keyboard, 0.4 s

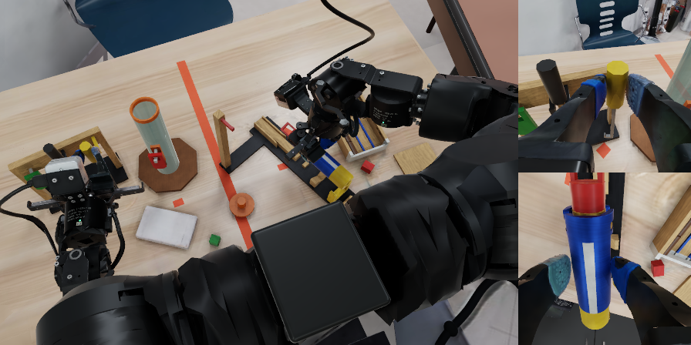R 101 702 366, -4 100 0, 73 3 68, 33. L -269 616 321, -18 14 97, 98 0 18, 16. Camera 798, 0 91 42, 100 0 0

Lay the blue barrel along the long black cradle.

R> d1 f12 x33 L> x16
